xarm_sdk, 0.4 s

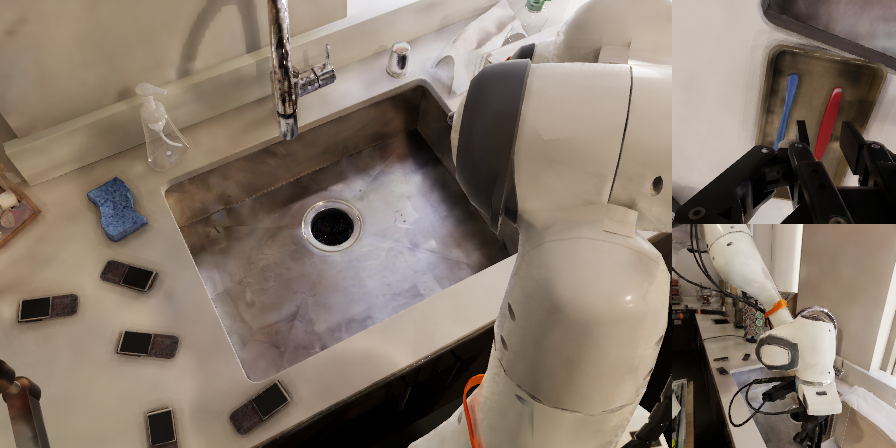R 388 -394 66, 2 -14 -99, 94 34 -3, 29. Camera -4 206 961, 45 -21 -87, -42 -91 0
arm.set_servo_cartesian([387.8, -393.8, 66.4, -178.5, 7.8, 110.4])
arm.set_gripper_position(284)

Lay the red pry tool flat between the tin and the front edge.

arm.set_servo_cartesian([408.9, -416.5, 44.9, -179.9, 12.2, 102.5])
arm.set_gripper_position(287)
